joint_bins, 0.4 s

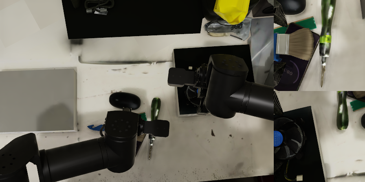R joints -43 -39 75 -103 -7 76 39, 361 -206 70, 0 0 -100, 95 -32 1, 95. L joints -48 24 -100 -100 -9 65 -47, 293 61 21, 0 0 -100, -96 28 0, 78. Camera 214 40 1117, 19 -4 -98, -20 -98 0

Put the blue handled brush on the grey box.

128 128 128 128 128 128 128 255 128 126 128 130 128 128 127 85
